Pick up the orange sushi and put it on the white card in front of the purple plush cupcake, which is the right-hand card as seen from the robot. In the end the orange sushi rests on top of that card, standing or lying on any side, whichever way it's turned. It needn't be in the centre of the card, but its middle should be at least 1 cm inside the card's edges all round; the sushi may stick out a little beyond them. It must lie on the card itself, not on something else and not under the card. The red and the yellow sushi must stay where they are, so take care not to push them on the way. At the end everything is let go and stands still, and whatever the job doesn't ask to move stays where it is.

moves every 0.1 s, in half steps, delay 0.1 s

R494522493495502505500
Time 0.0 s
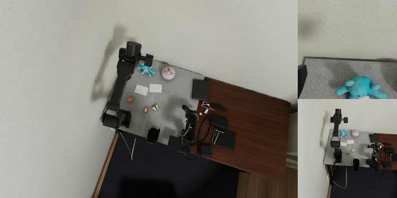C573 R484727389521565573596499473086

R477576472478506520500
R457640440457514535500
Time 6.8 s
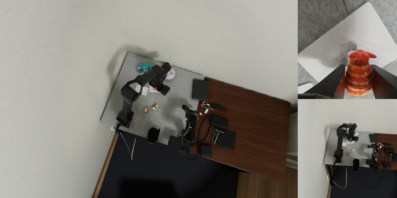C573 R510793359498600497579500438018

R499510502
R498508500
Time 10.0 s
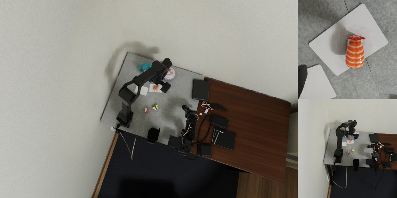C573 R510782360498600497579500438086

hold
hold
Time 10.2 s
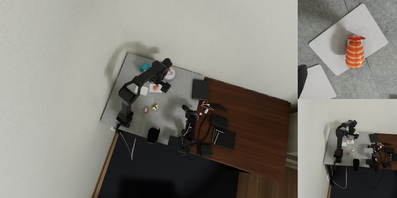C573 R510782360498600497579500438086

hold
hold
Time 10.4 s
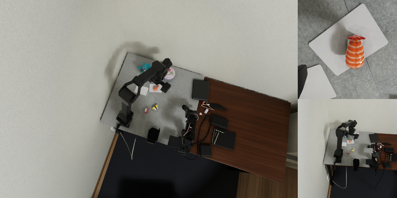C573 R510782360498600497579500438086

done
